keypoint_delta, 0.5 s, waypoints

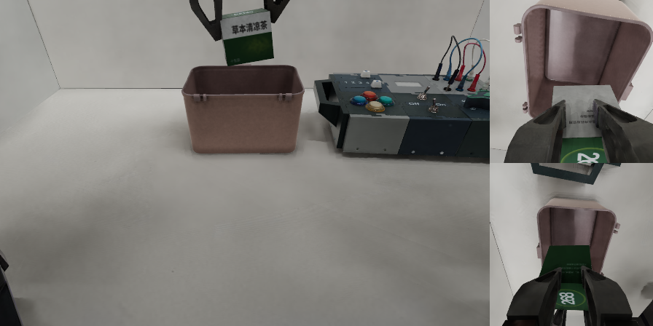R 44 92 559, -23 97 -4, 6 -3 -100, 24. L -52 111 547, 27 96 -3, -11 7 99, 24. Camera 327, -1 59 81, 100 1 0

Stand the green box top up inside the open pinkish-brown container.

R470564478492498501496499502 L515543480511495505508498504
